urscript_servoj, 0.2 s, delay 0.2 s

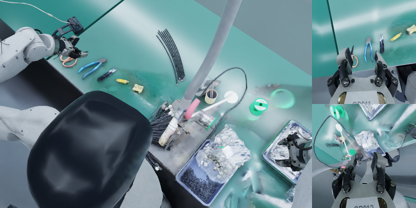R joints 73 -68 -90 -84 98 36 67, 438 -303 273, 14 29 -95, -66 -69 -31, 44. L joints 8 32 5 -116 8 -18 -35, 326 534 139, 67 -6 -74, -18 -98 -8, 67. Camera 17 -169 1094, 31 28 -91, 67 -74 0
servoj([1.2657, -1.1882, -1.5708, -1.4742, 1.7034, 0.6229, 1.1689]) # right
rq_move(166) # right
servoj([0.1334, 0.5661, 0.0868, -2.0256, 0.1343, -0.3055, -0.6155]) # left
rq_move(119) # left

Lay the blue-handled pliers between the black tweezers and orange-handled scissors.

halt
